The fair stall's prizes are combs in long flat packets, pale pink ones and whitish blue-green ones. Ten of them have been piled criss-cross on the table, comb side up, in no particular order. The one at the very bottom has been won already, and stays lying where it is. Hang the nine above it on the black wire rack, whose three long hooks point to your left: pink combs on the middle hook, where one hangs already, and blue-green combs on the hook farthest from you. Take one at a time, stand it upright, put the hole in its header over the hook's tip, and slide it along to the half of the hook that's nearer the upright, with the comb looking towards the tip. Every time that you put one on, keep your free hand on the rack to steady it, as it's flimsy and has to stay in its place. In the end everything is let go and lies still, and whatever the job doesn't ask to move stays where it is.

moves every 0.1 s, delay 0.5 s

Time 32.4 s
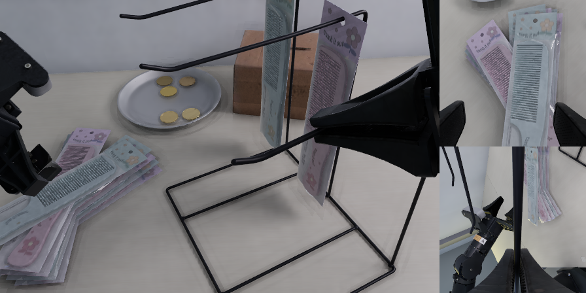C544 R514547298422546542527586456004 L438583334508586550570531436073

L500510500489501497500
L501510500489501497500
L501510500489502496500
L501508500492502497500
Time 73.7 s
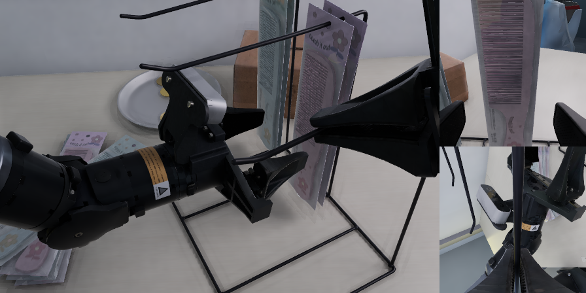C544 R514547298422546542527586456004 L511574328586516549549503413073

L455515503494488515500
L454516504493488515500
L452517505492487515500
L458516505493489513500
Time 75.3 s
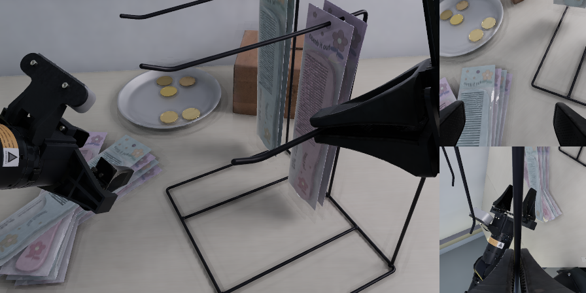C544 R514547298422546542527586456004 L459584332533570563576520438073

L484516502483496504500
L488513500487497503500
L491513499487498502500
L492513499486499502500
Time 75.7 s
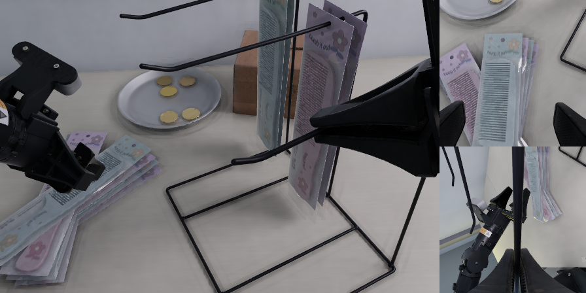C544 R514547298422546542527586456004 L449587335520583552580517442073

L492513499485499502500
L492513498485499502500
L493513497485500501500
L495514497484500501500
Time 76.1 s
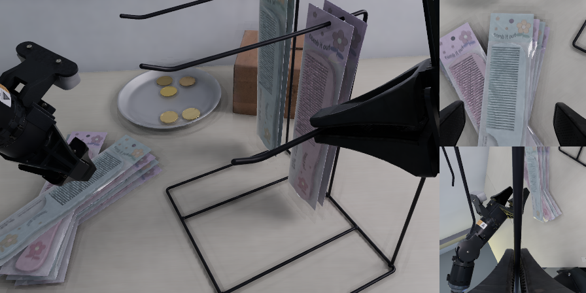C544 R514547298422546542527586456004 L445590337515591540581512443073

L496512496487500500500
L497509496491500500500
L498507496494500500500
L498506497496500500500
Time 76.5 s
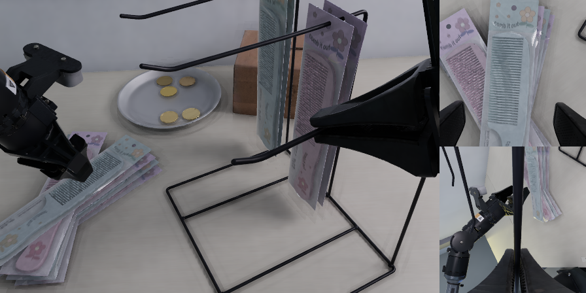C544 R514547298422546542527586456004 L444591338513595530582507443073

L498506497496500500500
L498506497496500500500
L499505497
L500503498
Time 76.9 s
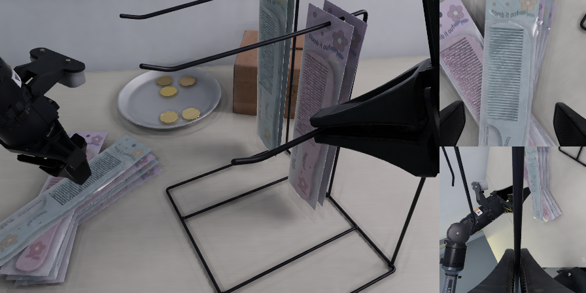C544 R514547298422546542527586456004 L443593338512597520582502442073

hold
hold
hold
hold
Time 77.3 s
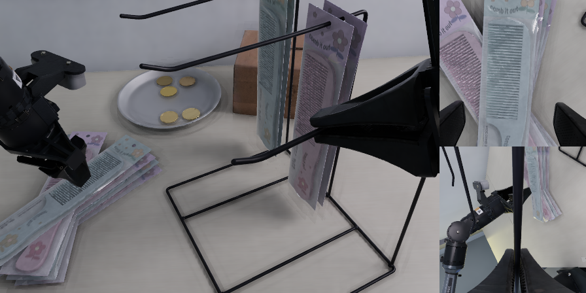C544 R514547298422546542527586456004 L442594337512598518581501442073

L498506499496501503500
L496512498492501506500
L493519497488502509500
L491521496487502510500
L494518495489502509500
L496514495492502507500
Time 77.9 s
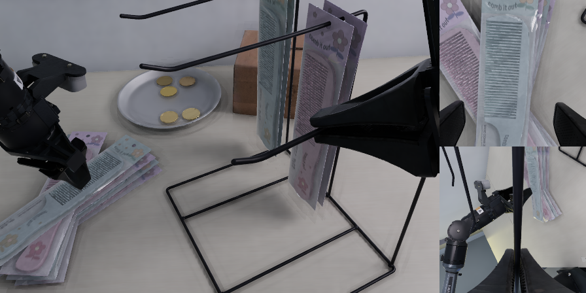C544 R514547298422546542527586456004 L443595337512598516581500442073

L498511497494501505500
L498510498495501504500
L499510498496501504500
L499507498497501504500
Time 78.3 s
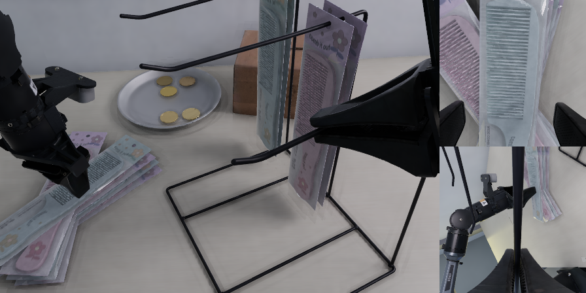C544 R514547298422546542527586456004 L440601337505600505581499441073

L500507498499501503500
L500507499
L500506499
L500505499
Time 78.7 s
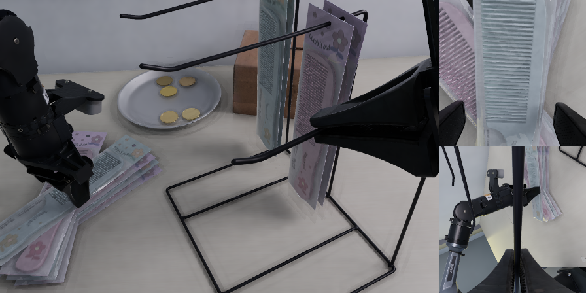C544 R514547298422546542527586456004 L440605336501600497580498440073

L500504499
L500503498500501501495
L500503498500501501495
L500503499500501501490
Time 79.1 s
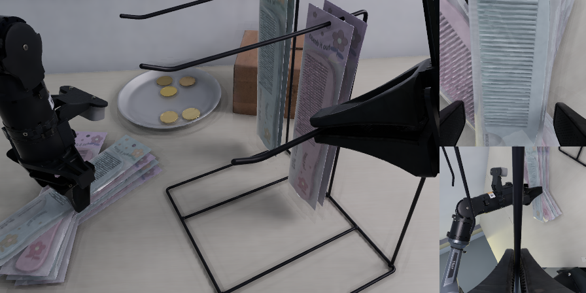C544 R514547298422546542527586456004 L439607336499600495580498440073

L500503498500501501490
L500502498500500501490
L500501498500500501490
L500501498500500500490
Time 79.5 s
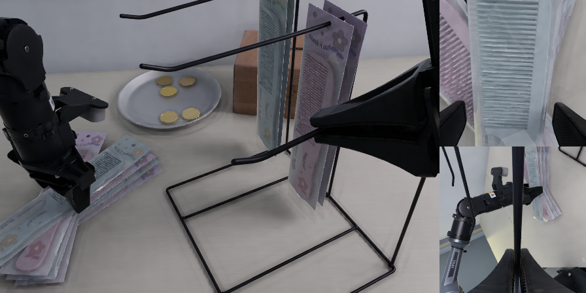C544 R514547298422546542527586456004 L439607336499600495580498440071

L500501498500500500495
L500501498499500500495
L500501498499500500495
L500500499499500500505
